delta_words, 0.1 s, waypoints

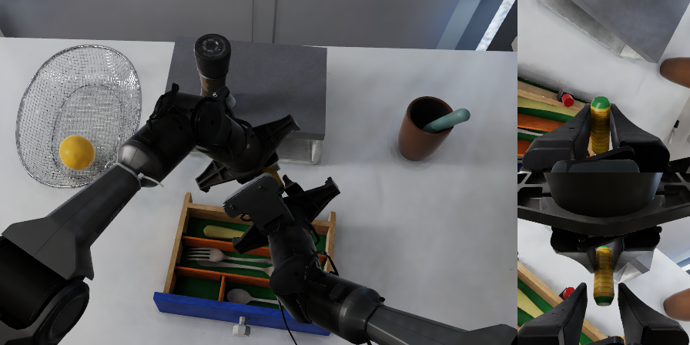R 48 716 368, -9 52 85, 81 -46 37, 33. L 30 712 405, 43 88 20, 80 -47 37, 20. Camera 861, 2 87 48, 100 -3 0

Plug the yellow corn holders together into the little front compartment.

R up 10 near 20 tipaway 0 open 1 L left 1 down 1 near 3 tipnear 1 close 20
